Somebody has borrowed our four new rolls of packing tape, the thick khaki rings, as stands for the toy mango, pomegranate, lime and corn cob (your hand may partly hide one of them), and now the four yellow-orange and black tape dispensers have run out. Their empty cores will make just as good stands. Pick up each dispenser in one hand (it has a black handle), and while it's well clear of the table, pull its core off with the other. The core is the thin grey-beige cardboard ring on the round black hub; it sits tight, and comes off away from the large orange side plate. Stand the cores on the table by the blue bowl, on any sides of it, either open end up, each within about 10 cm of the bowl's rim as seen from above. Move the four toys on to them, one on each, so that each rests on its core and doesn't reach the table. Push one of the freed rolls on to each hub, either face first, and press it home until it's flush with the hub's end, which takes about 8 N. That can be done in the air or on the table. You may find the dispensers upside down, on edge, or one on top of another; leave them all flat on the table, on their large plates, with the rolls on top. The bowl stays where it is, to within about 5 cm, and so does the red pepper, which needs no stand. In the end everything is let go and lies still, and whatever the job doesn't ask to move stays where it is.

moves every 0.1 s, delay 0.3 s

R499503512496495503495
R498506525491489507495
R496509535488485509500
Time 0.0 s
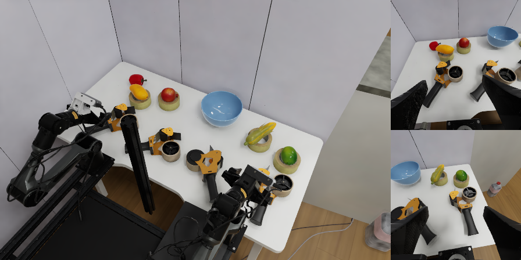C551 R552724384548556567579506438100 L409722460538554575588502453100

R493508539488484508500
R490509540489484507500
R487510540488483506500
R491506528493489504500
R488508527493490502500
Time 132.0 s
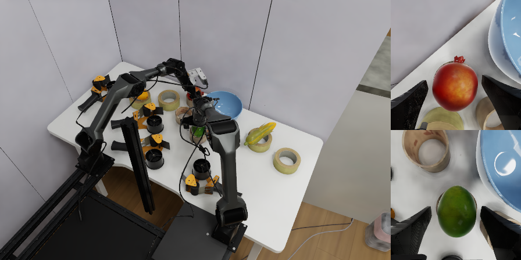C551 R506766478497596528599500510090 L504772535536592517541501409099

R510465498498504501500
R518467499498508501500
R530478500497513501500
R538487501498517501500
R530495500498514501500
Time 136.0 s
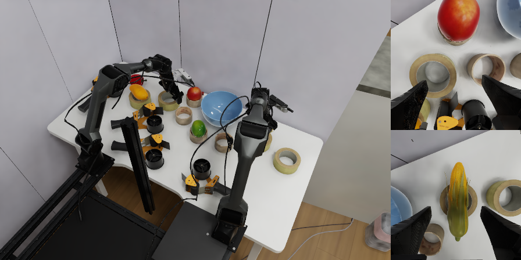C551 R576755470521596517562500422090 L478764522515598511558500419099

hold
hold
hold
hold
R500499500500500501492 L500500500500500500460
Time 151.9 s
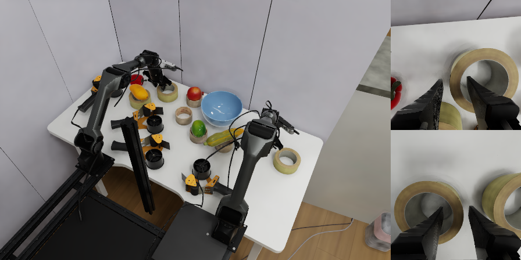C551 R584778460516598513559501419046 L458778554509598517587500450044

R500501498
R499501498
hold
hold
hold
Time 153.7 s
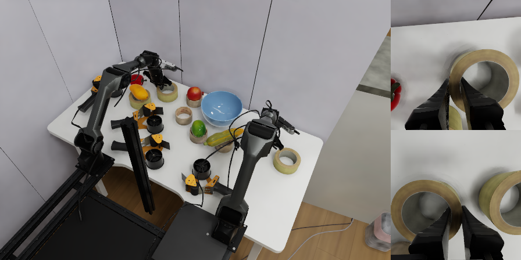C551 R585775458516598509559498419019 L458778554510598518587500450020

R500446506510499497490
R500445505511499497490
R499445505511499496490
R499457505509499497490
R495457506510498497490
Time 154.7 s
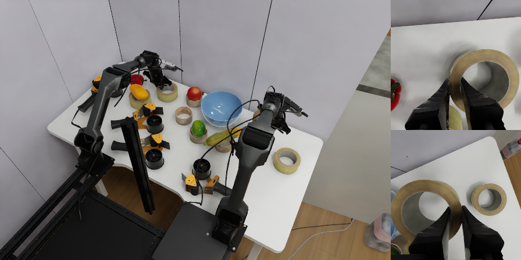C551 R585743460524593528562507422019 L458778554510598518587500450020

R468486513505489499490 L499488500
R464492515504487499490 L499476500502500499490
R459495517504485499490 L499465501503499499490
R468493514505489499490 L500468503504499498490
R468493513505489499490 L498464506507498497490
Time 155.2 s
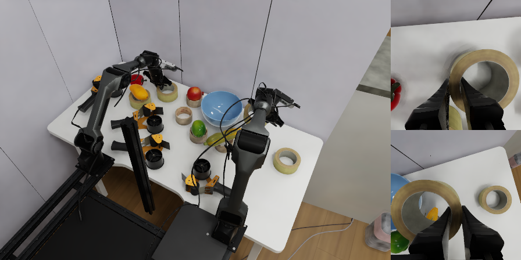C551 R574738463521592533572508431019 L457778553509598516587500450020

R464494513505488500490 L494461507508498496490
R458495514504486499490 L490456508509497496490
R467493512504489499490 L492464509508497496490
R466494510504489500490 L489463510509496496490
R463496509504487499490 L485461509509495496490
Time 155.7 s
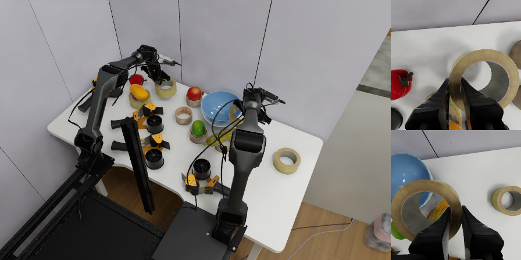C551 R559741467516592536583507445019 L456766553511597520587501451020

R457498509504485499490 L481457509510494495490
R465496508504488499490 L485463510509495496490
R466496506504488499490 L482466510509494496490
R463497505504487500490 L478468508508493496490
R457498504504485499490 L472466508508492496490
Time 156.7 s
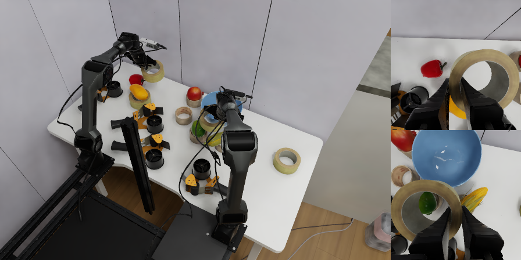C551 R530745469505592539596506474019 L439745556512593535593502462020

R465496499504488500490 L470481505504490498490
R463498497504487500490 L466484502503490498490
R457499494504485500490 L461485499502489498490
R466497497504488500490 L468487500502491499490
R466497495504488500490 L469488498502490498490
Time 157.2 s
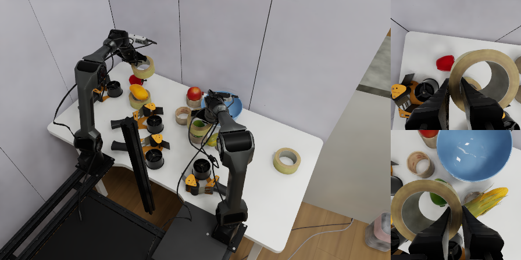C551 R516747466499592539599505491019 L427740556509592537596502473020

R464497493504487500490 L467489496502490498490
R458499490503485500490 L462489494502489499490
R467497493503488500490 L470489498502490499490
R467498492504488500490 L472494497503490498490
R465500489504487500490 L471500496503490498490
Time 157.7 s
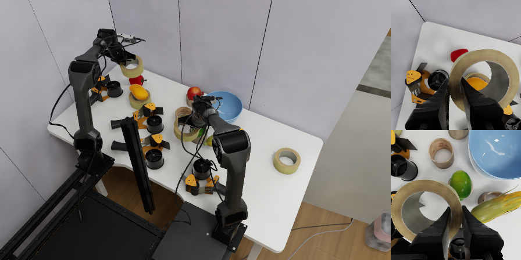C551 R501750461493592538600503509019 L411739554504593537599502485020

R459501485503485500490 L468503495503490499490
R468499489503488501490 L474500499504492499490
R468499488503487501490 L477505500505492499490
R466502485503486501490 L477511499506492499490
R462502482503486501490 L476516498506492499490
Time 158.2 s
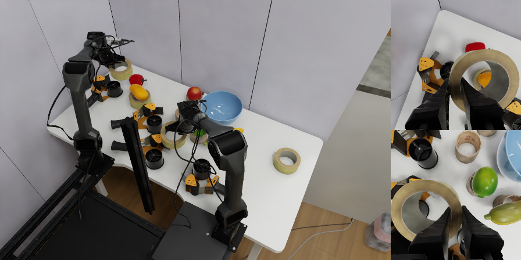C551 R488751455488592537597502526019 L399742550499594534600502497020

R469501486503489501490 L481511500506493499490
R476502490503491501490 L486509502506494499490
R482503493503493501490 L490507503506495499490
R483504494502494501490 L491506504506496499490
R485503495502494502490 L492505504506496499490
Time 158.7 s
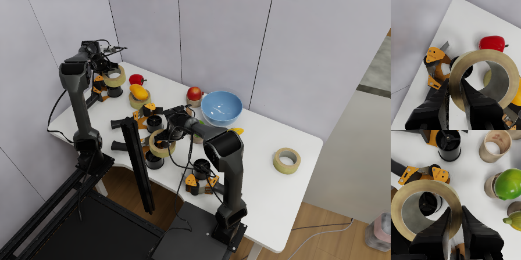C551 R478754448484592535591501541019 L391750546497594535600502504020

R486501496502495502490 L494503505506496499490
R488500498503496502490 L495502505505497499490
R488499498502496502490 L496501505505497499490
R489499498502497502490 L495500505505497499490
R489499498502497502490 L496501505505497499490
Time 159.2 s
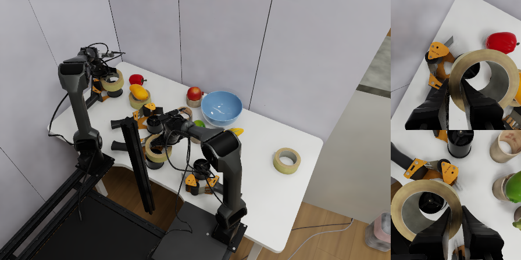C551 R474757445482592534589500546019 L388756545495593536600502507020

R489500498502497502490 L495501505505497499490
R491498500503497502490 L497499506504497499490
R493497501503498502490 L498497507504497499490
R494496502502499502490 L499495507504498499490
R494495502502499502490 L499495507504498499490
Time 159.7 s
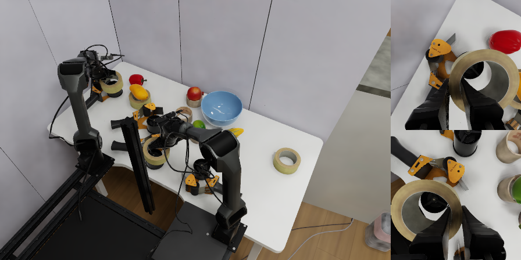C551 R472758444481592534587500549019 L387758544495593537600502508020

R494495502502499502490 L499496507504498499490
R494495502502499502490 L499496507504498499490
R495495502502499502490 L499496505503498499490
R496496503 L499497503
R497496502 L500498502
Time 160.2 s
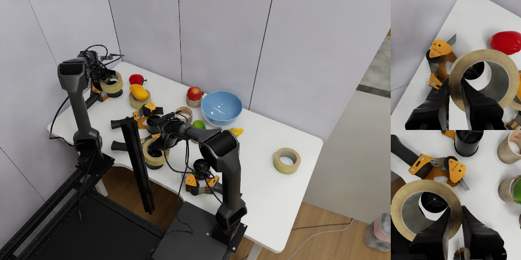C551 R471759443481592534587499550019 L387758545495592539600502509020

R498497501 L500499501
R499497501 L500499501
R499497501
R499498501
R499498501
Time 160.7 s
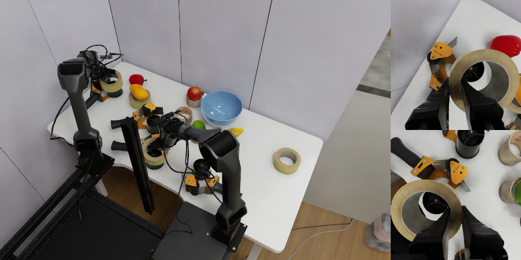C551 R471758444480592535586500550019 L386757545495591540599501511020

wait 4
L499509503500500499490
L497518505501500498490
L497518505
L498520502
L500521499
L500516499
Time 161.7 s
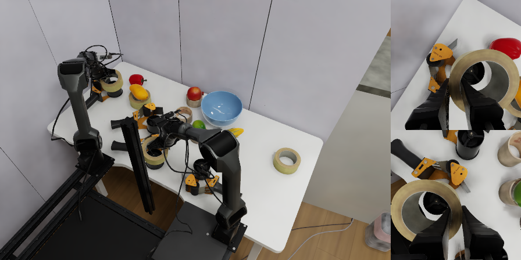C551 R470758444480591535586500550019 L386760547496591542599499512020

L500515499
L500514500
L500513503497501500490
L499512504496501500490
L500510505492502500490
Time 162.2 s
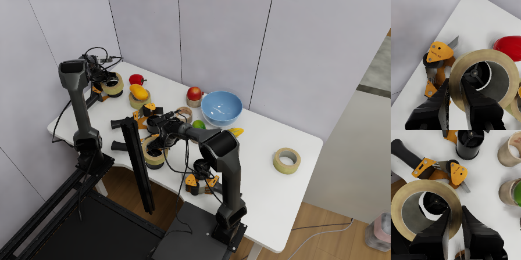C551 R470758444480591535586500550019 L386765548496591542599499512020

L500509503488501499490
L500509504484501499490
L500510503482501498490
L500509502486501499490
L500507500492500500490
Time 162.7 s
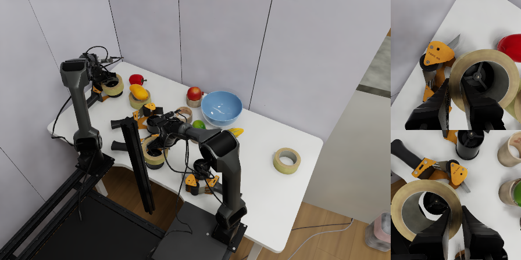C551 R470758444480591535586500550019 L385768550498595532599498511020

L501506499496500500490
L500505498
L500505498
L501505499
L501505499
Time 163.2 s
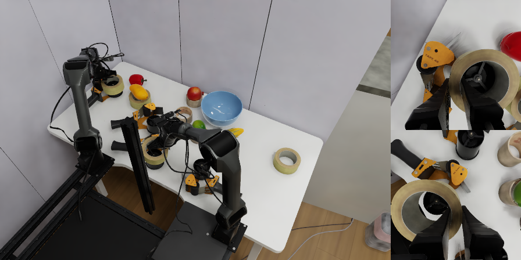C551 R470758444480591535586500550019 L385769551500598522599498511020

L500505498
L500504498
L500504499
L500504499
L500503499
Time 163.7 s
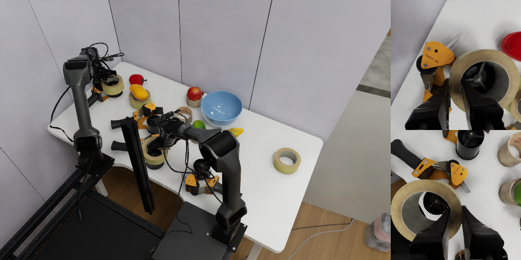C551 R470758444480591535586500550019 L385769551500598521599498512020

L500503499
L500503499
L500502499
L500502499
L500502499
L500502499
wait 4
L502497499500500500540
L503493499499500500540
L509483501499500500540
L514471503500500500540
L518466505501500500527
L520465505501500499511
L520471505
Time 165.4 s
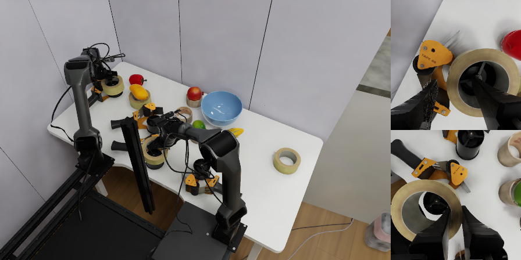C551 R470758444480591535586500550019 L387769551499598519599499511077

L520477505
L515484504
L510490502
L504495500
L501499499
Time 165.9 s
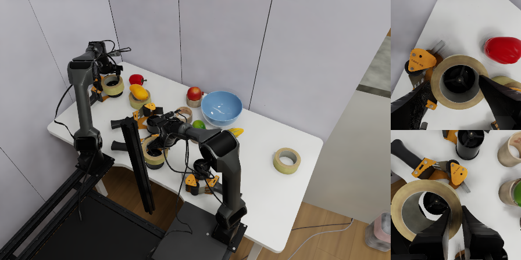C551 R470758444480591535586500550019 L395763554499598519599499510088

L500502497
L501505495
L500508494
L500512492
L501515491
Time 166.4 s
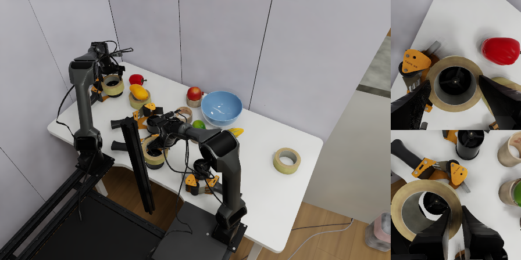C551 R470758444480591535586500550019 L396765554499598520599499510088

L501514492
L501510494
L501509494
L501508494
L501509493
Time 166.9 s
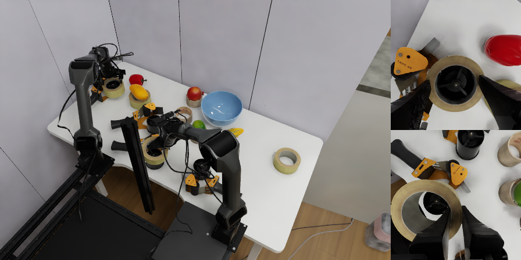C551 R470758444480591535586500550019 L396770553499598522599499510088

L501510493
L501512491
L501515489497499499500
L501515488496499499500
L501514487495499499500
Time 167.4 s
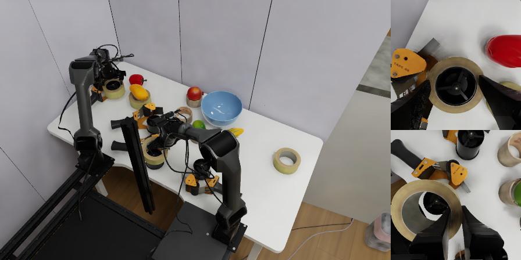C551 R470758444480591535586500550019 L396771554499597524600499510088

L501514486493499499500
L500514485493498499500
L500514485493498499500
L500514485493498499500
L501514485493499499500
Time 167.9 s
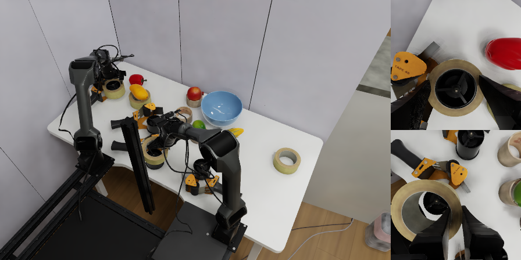C551 R470758444480591535586500550019 L396771555498596527600499510088

L500514485493499499500
L500514486493499499500
L501514486493499499500
L500513486493499499500
L500513486494499499500
L500513487494499499500
L501513486494499499500
L500514485493499499500
R498510498 L500514485493499499500
R496519497499500501490 L500514486493499499500
R497518497 L501514486493499499500
R500522497 L501513486493499499500
R501524496 L500513486494499499500
R501523498 L500513487494499499500
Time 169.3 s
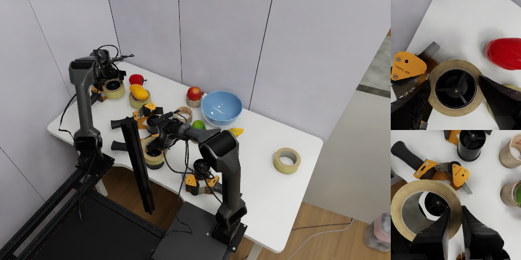C551 R469759444478591536586501551019 L396771555498596527600499510088

R501522500 L500514486494499499500
R500518502498500498490 L501514485493499499500
R500514504497500498490 L500514486493499499500
R500515504493500495490 L500514485493499499500
R501515503489500492490 L501513486493499499500
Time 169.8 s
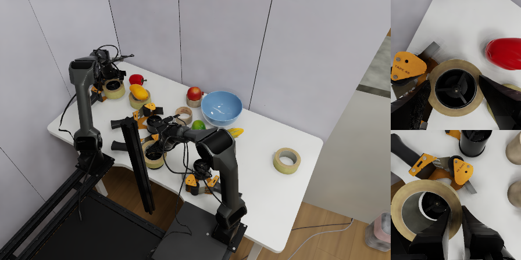C551 R468764444477591536586502551019 L396771555498596527600499510088

R500514503485501491490 L500513486493499499500
R499513503483501491490 L500513486493499499500
R500512501487502493490 L500513487494499499500
R501510499492502496490 L500513487494499499500
R501508498496502499490 L500513487493499499500
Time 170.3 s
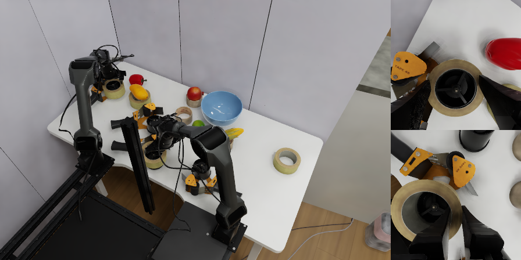C551 R468768446486596523585500552019 L396771555498596527600499510088

R501508498497501499490 L501514486493499499500
R501508498497501499490 L500513486493499499500
R501508498497502500490 L500513487494499499500
R501507498 L500513487494499499500
R501506498 L500513487493499499500
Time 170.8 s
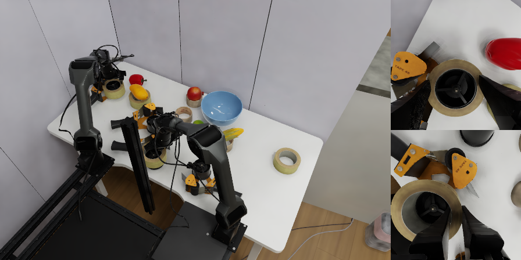C551 R467768447489598519586500552019 L396771555498596527600499510088

R501505498 L500514486493499499500
R500504498 L500513486493499499500
R500504498 L501513487494499499500
R500504498 L500513487494499499500
R501503499 L500513487493499499500
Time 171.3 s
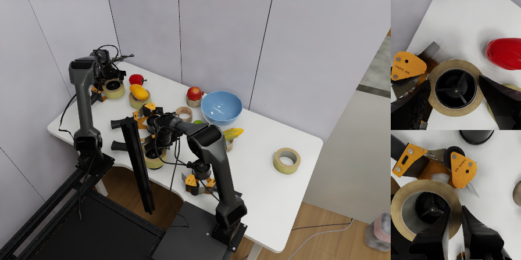C551 R467769447489598517586501550019 L396771555498596527600499510088

R501502499 L500514486493499499500
R501502499 L500513486493499499500
R501502499 L500513487494499499500
R501502499 L500513487494499499500
R501502499 L500513487493499499500
L500514486493499499500
L500514486493499499500
L500513487494499499500
L501513487494499499500
L501513487493499499500
L500514486493499499500
R499497498500499499540 L500513486493499499500
R498493497500499499540 L500513487494499499500
R492483496500500499540 L500513487494499499500
R488471496501500500540 L500513487493499499500
R485465497501500500527 L501514486493499499500
R484464497501499500512 L501513486493499499500
R483470497 L500513487494499499500
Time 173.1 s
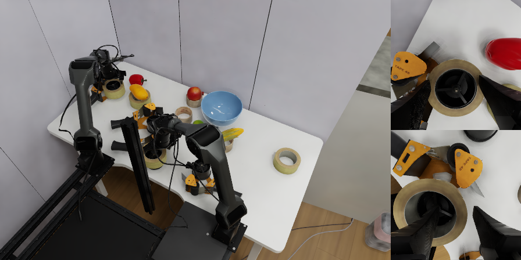C551 R465769445489598516587502550077 L396771555498596527600499510088

R482477496 L500513487494499499500
R486486497 L500513487493499499500
R491492499 L500514486493499499500
R497496501 L500513486493499499500
R500496503 L501513487494499499500
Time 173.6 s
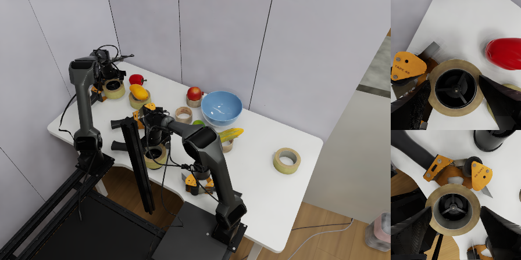C551 R457762443488598515586503550089 L396771555498596527600499510088

R502498502 L500513487494499499500
R503501501 L500513487493499499500
R504505500 L500514486493499499500
R505509499 L500513486493499499500
R506512499 L500513487494499499500
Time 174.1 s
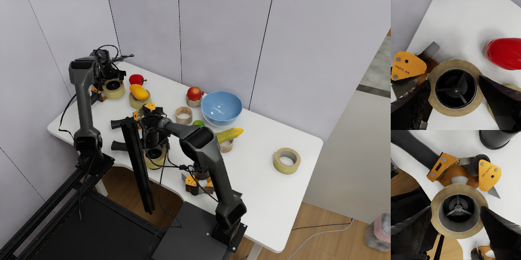C551 R456765442488598515587503550089 L396771555498596527600499510088

R505511500 L500513487494499499500
R505508501 L501513487493499499500
R505507501 L501514486493499499500
R505507500 L500513486493499499500
R506507500 L500513487494499499500
